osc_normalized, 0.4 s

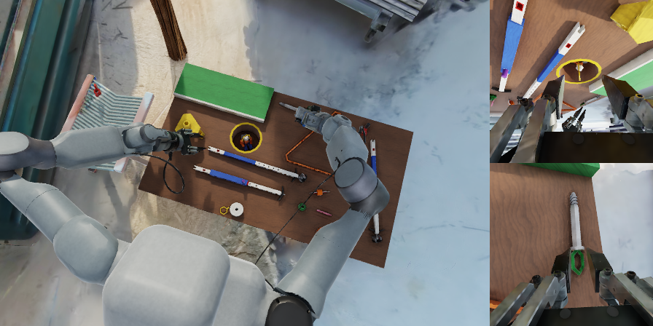R 701 -140 200, 45 39 -80, 88 -8 46, 20. L 437 184 269, 37 -48 -80, 83 56 5, 45. Camera 115 -83 1541, 23 7 -97, 30 -95 0

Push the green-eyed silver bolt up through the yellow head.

[0.000, -0.001, -0.002, 0.000, 0.000, 0.000, 0.61, 0.071, 0.208, 0.002, -0.032, -0.011, 0.446, 0.10]
